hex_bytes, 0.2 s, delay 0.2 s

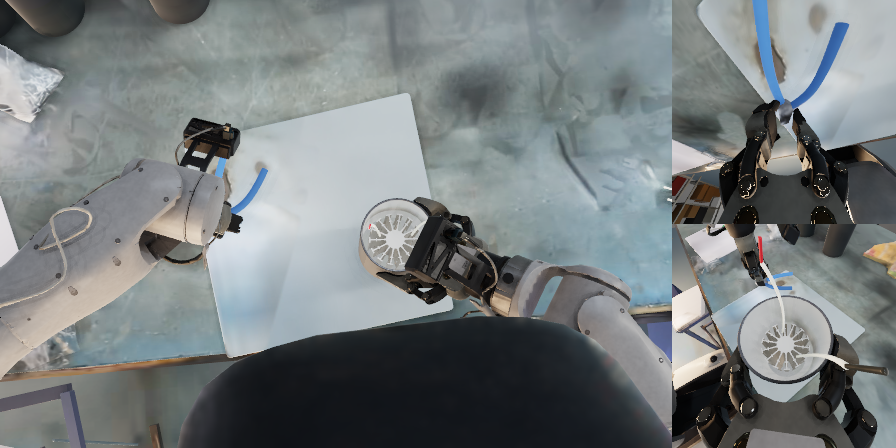R 79 872 116, -80 43 41, 46 0 89, 98. L -170 966 156, 2 100 8, 97 0 -25, 16. Camera 1015, 0 99 15, 100 0 0

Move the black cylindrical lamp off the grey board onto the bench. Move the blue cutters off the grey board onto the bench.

76E8706C98008008008747926957F9800800800FFF
